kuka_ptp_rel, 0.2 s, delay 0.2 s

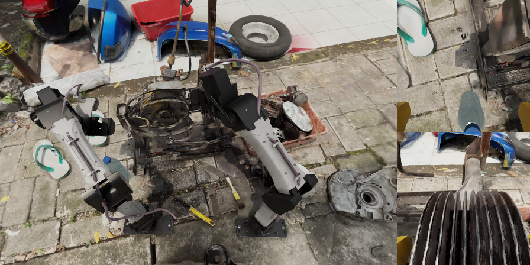R joints 41 93 123 -65 26 16, 349 -22 422, 84 16 -53, 20 -98 2, 93. L joints 40 91 114 -91 18 37, 276 395 310, 47 0 -88, 0 -100 0, 94. Camera -145 -4 939, 54 3 -84, 3 -100 -2

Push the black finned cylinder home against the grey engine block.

R: PTP_REL {A1 -4.85, A2 -4.90, A3 -3.59, A4 1.40, A5 -12.23, A6 -3.90}
R: GRIP(94.0)
